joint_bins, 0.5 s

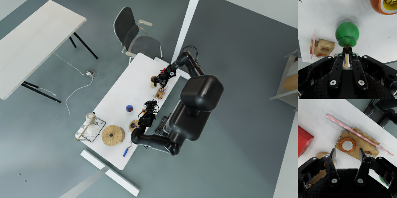R joints 82 -32 -30 91 -57 37 -23, 292 -237 83, 0 0 -100, -54 84 0, 57. L joints -60 9 11 -86 98 -12 21, 317 -42 77, 32 -56 -76, 87 50 0, 10. Camera 147 261 1297, 16 -25 -95, -85 -53 0

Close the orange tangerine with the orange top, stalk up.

128 128 128 128 128 128 128 167 128 128 128 128 127 128 128 88
